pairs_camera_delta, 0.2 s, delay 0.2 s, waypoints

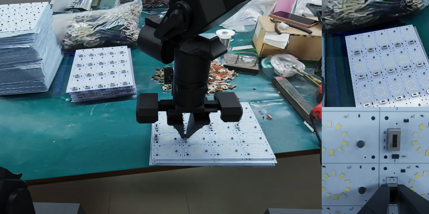R 50 55 439, 0 76 66, 100 -1 1, 5. L -205 -228 404, 2 -1 100, 100 2 -2, 86. Camera 364, 0 -75 -66

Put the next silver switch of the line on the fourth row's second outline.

R: position x=+0 y=+1 z=+4 rotation rx=-0.1 ry=-0.1 rz=+0.0 grip=-1 | L: position x=-1 y=+0 z=+0 rotation rx=+0.0 ry=-0.1 rz=-0.1
